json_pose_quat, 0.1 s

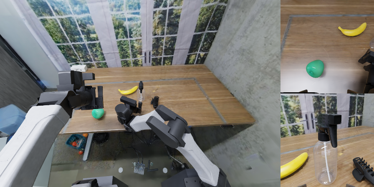R 466 43 57, 88 -47 -3, -47 -88 -2, 73. L 332 257 218, 71 1 -70, 0 -100 -1, 74. Camera -3 49 637, 69 -5 -72, -7 -100 0
{"right": {"position": [0.466, 0.043, 0.057], "rotation": [0.163, 0.694, -0.179, 0.678], "gripper": 0.073}, "left": {"position": [0.332, 0.257, 0.218], "rotation": [0.003, -0.923, 0.000, -0.386], "gripper": 0.074}}

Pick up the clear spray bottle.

{"right": {"position": [0.467, 0.043, 0.036], "rotation": [0.191, 0.698, -0.181, 0.667]}}
